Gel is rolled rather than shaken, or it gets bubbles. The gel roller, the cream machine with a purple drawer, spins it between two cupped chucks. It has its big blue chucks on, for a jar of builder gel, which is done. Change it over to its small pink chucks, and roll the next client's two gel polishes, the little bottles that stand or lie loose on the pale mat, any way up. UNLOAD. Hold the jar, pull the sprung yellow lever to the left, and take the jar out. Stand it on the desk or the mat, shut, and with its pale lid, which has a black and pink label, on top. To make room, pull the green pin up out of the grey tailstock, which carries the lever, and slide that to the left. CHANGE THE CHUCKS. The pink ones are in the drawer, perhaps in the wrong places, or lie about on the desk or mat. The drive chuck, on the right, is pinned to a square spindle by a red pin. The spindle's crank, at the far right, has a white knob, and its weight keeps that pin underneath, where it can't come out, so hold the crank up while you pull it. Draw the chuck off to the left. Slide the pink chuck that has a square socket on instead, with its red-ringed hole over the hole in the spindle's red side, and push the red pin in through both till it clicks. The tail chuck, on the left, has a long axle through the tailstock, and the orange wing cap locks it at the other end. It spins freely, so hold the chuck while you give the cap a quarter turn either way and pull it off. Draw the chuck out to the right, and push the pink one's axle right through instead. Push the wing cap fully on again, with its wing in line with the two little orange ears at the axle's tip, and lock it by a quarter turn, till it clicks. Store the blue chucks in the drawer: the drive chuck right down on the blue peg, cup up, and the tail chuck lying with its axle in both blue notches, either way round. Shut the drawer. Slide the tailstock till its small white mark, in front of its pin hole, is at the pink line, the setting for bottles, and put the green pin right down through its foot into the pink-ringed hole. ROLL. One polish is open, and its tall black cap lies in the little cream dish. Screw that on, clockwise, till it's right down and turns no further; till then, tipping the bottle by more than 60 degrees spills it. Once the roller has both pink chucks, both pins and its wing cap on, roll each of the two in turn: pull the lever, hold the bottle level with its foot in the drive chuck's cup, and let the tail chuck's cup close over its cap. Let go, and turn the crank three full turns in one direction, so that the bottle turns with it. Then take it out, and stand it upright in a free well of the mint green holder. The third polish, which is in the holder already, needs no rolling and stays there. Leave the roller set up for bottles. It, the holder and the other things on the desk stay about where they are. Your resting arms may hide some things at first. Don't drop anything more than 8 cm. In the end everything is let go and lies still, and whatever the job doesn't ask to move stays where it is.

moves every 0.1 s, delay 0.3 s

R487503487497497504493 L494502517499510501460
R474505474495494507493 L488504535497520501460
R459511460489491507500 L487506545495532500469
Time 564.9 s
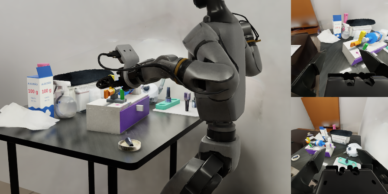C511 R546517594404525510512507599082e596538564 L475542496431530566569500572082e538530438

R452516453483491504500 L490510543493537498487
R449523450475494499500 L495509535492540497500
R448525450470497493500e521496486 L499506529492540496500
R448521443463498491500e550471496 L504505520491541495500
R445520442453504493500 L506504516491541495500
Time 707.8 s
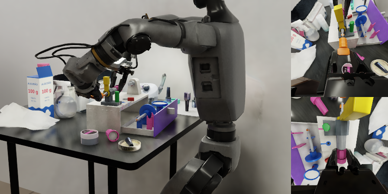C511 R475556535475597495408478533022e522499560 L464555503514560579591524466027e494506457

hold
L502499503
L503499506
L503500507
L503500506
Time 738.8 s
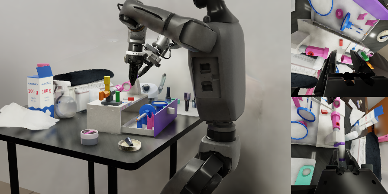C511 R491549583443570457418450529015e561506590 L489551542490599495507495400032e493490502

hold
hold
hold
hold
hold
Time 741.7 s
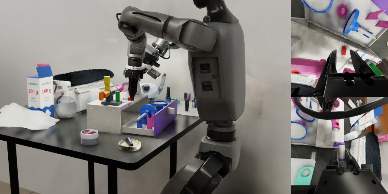C511 R491549583442570457418450529015e560507590 L489563543490600498508499400017e491496503

L500502499499500500491
L500501499500500500491
hold
hold
hold
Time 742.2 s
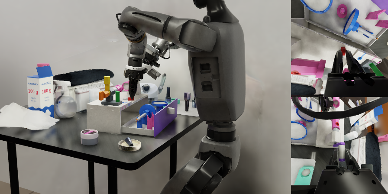C511 R491549583442570457418450529015e560507590 L489563543490599498508499400010e491496503

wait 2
L500492499
L500482499
L502468504503498498491
L505459510507496496491
L510462519516490492491
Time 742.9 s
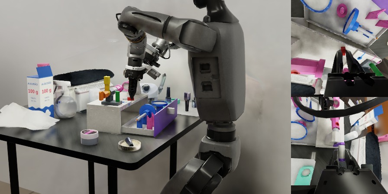C511 R491549583442570457418450529015e560507590 L488560542489599498509499400010e491494501

L513469527524485488491
L514473533530480485491
L514473534533479483491
L512475532533478482491
L511475531533477481491e490521482
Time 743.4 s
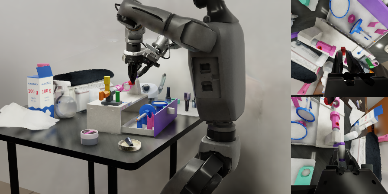C511 R491549583442570457418450529015e560507590 L491548551501596527532525409010e490493495

L510476529533476481491e491526483
L507474527533476482491
L504473523533475483491
L503475519532475482491
L501477515532474482491
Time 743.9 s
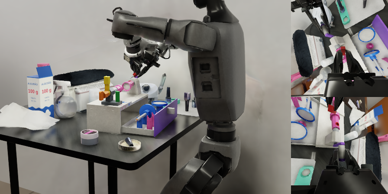C511 R491549583442570457418450529015e560507590 L493543561505575566568545443010e487502488

L499478513532474483491
L496479509532473483491
L496480506532473484491e512549496
L492483501532471484491e518551498
L487483497532470486491
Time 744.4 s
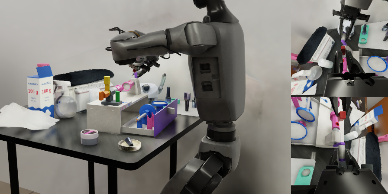C511 R491549583442570457418450529015e560507590 L491540567485541590593537499010e488519482

L484489493528472490491
L487497492525475491491
L491500495516485496491
L497501498509494500491
L501497500504499502491
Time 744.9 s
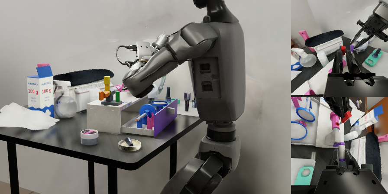C511 R491549583442570457418450529015e560507590 L487541565450513586587506549010e496538481

L504496501503501500491
L504493502503502500491
L504493502503502500491
L504493502503502500491
L505493502503501500491
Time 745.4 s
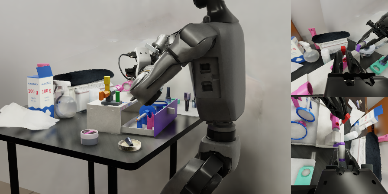C511 R491549583442570457418450529015e560507590 L485543564445508583583504555010e500543481

L504493501503501500491
L503495501
L502497501
hold
hold
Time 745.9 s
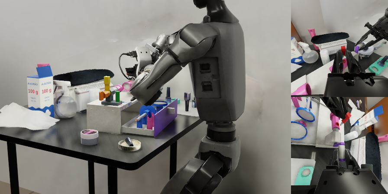C511 R491549583442570457418450529015e560507590 L486542565446507584584502554010e499543481

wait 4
L500501497496501495491
L501503495493501490491
L501503496493501491491
L500502498496500495491
L499505499
L499507499
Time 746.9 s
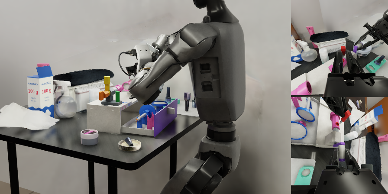C511 R491549583442570457418450529015e560507590 L487542564447514584585498553010e499542481

L499507500
L499509501
L499510501
L500510501
L500506501
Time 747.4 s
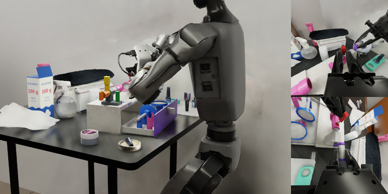C511 R491549583442570457418450529015e560507590 L486544564447516583584498554010e499542480

L500504500
L500503500
L500502500
L500503500
L500503500
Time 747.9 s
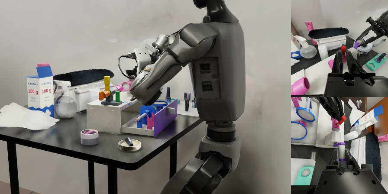C511 R491549583442570457418450529015e560507590 L486546564447516583584498554010e500543480

L500502500
hold
L501506499
L501510499
L502514498
L502518498
L502516498
L502518498497500500491
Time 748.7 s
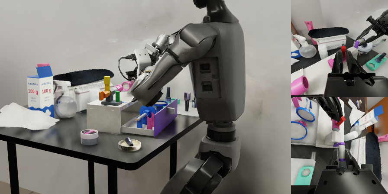C511 R491549583442570457418450529015e560507590 L487547564447515583584497554010e501544480

L502517498495501500491
L502516498495501499491
L503516499494501499491
L503515499494501499491
L503516498494501499491
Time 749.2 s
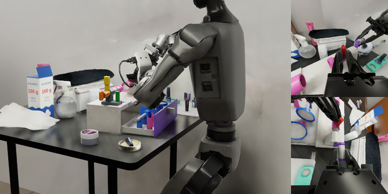C511 R491549583442570457418450529015e560507590 L487547564446510584584496555010e502545479

L503516499494501499491
L503515499494501499491
L503516498494501499491
L502511499496501499491
L501506499498501499491
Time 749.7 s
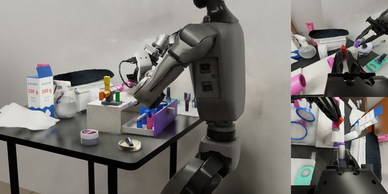C511 R491549583442570457418450529015e560507590 L487547564446510584584496555010e502545479

L500504500499500500491
L500502500
L500503500
L500504500
L500504500
L500504499
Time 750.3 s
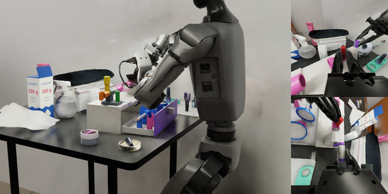C511 R491549583442570457418450529015e561506590 L487547564446509584584496555010e502545479

R506501498 L500504499499500500519
R512502495 L500504500499500500519
R518507494 L506502489499500500513
R518512494 L510498478
R514519495 L519501458499504498479
R508521497 L525505447499509495479
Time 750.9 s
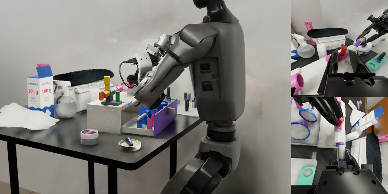C511 R495550581442569457418450529015e563506590 L488549563447511584585496553027e503544475

R501523500 L529504440500514492489
R495520503 L537505442501519490500
R488518505 L536506441500519491500
R484515507 L537506442500518491500
R485509507 L536507443499517491500e517450471
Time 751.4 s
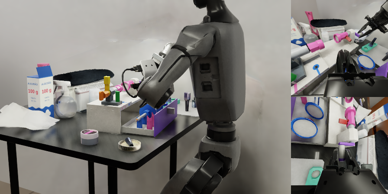C511 R497561580442570458418451530015e564510590 L499557535462525589591493541002e508533453

R488503506 L536510442498517492500
R494501504 L529517457498514495500
R496498502 L522522472498511497500
R498498501 L509525492498506497500
R499498501 L497523504498503497500
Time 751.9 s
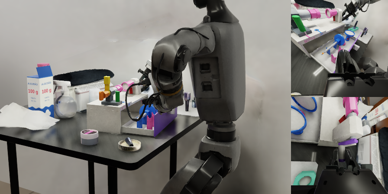C511 R492565582442570458418450529015e558514589 L512563512485534593596484521002e514517440

R499497501500501500521 L483514510
R499497501500501500521 L474509508498499498500
R503490505500501501512 L469504507498498498500
R508483509 L469504508499497498500
R510482509 L468503508499497498500
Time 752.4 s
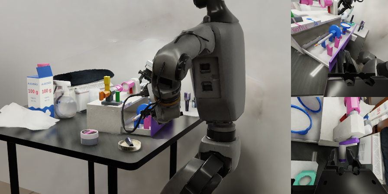C511 R493566582444571458417452529034e558514589 L509570514492534594597483515001e513522441

R508483505 L467503509
R503488502 L468502507
R500492500 L470502506
R498495499 L475502504
R498495499e502504500 L479502504e499507504
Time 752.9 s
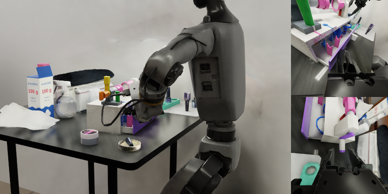C511 R497561586444571458417452529036e561512590 L495571519491534593597481516001e509524444

R498495500e502504500 L484501502e500506502
R498496501 L486499501
R498498500 L490499499
L493498499
L494498498501498501505
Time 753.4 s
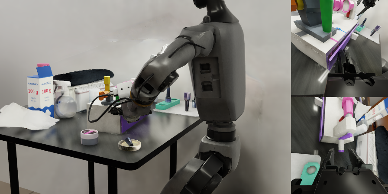C511 R496559586443570458418451530036e562512590 L488572521491536593596480517001e508527447

L495498498501498501505
L495497499
L495497499
L495497499
L495497499
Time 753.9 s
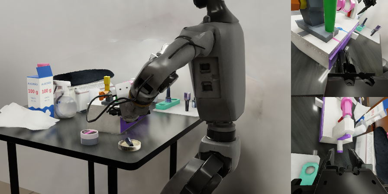C511 R496559586442570458418450529036e562512590 L488572521492536593596479516002e507527447

L496498499
L496498499
L496498500
L496498500
R510495500494505507511 L504496491
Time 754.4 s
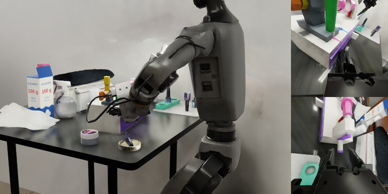C511 R496559586443570458418451529036e564512590 L488572521491535593596479517002e508526446

R520490500489510513511 L512494481
R528482498482516519506 L510478476500506502534
R529477496478519523500 L509466477499515501534
R531479495476523523500 L492454486498522502520
R531480496476524523500 L479450495498525503500
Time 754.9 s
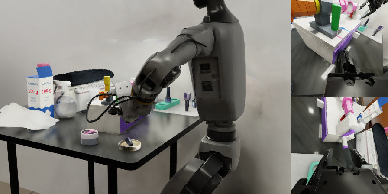C511 R504559587431560459427448544046e571512589 L488569515488536592597483519015e508521445

R532485498476526520500 L468454503496526505500
R535490499476527517500 L463460504494526507500
R537497499477529513500 L467473504494520506500
R538501497478529511500 L473486501493514504500
R537506496479530510500e526514484 L486498497494507500500
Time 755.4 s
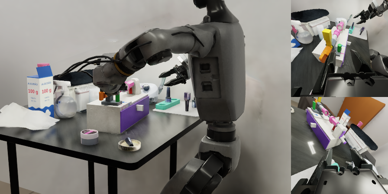C511 R520554587405524478469456584046e585511586 L477545515519537591598496482035e504511446

R537507496479530510500e528518479 L495502496495503499500
R535508498482532509500 L501504495497501498500
R534510498483532508500 L502502498
R528510496486525505500 L502501499
R523511495490519502500 L502502499
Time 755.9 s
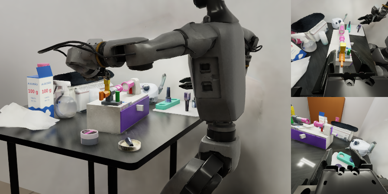C511 R536557587403509523521485597046e596517579 L469541515526542587596499471035e497515453

R513507495494509501500 L501502499
R507505494496503499500
R504503495
R504504495
R504504494498500498500e504499495
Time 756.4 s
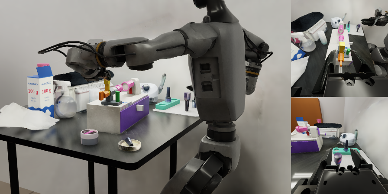C511 R544560587412506547547499588046e602522572 L470541515528543586595498470035e497515453

R505504494498500498500
R503503496
R501501498
R501502498
R501501498
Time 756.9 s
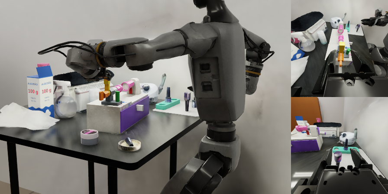C511 R545560587412508547547499588046e603522571 L470541515528543586595498470035e497515453

R501501499
hold
hold
hold
hold
hold
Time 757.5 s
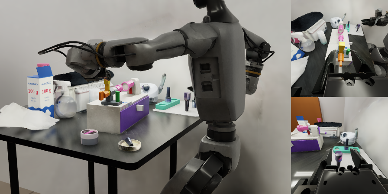C511 R545560586412509547547499588047e603522571 L470541515528543586595498470035e497515453

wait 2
R497505498499500499500
R494509497498499499500
R492515497
R492519500
R493521502
R493521504
R496517504
R497513503
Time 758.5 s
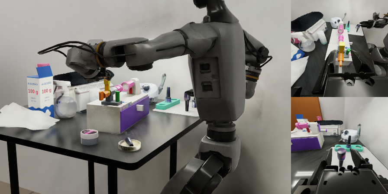C511 R541567585412510546547501589047e601527570 L470541515528543586595498470035e497515453

R499507502
R499502501
hold
hold
hold
